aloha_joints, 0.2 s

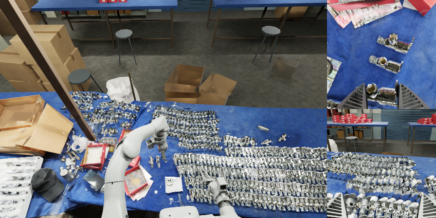R joints -128 4 8 -164 5 -18 6, 341 -263 201, 93 -1 -36, -1 -100 0, 119. L joints -56 2 130 -64 102 -59 48, 503 40 104, -13 -1 -99, 93 33 -13, 51. Camera -47 42 1301, 63 -3 -77, -8 -100 -3
[-0.969, 0.035, 2.261, -1.122, 1.778, -1.021, 0.834, 0.42, -2.229, 0.074, 0.138, -2.860, 0.082, -0.306, 0.098, 0.99]

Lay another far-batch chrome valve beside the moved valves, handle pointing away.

[-0.942, -0.004, 2.334, -1.085, 1.906, -0.836, 0.976, 0.29, -2.229, 0.074, 0.138, -2.860, 0.082, -0.306, 0.098, 0.99]
